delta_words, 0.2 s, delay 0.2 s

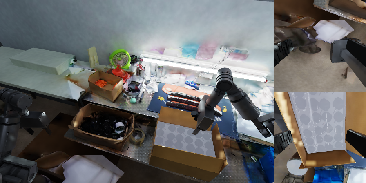R 352 615 437, -7 100 3, 38 0 93, 96. L -532 687 419, 1 100 3, 100 -1 -1, 96. Base. Camera 833, 2 65 76, 100 -3 0

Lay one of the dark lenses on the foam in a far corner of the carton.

R right 0 tipaway 0 L right 0 B520502517
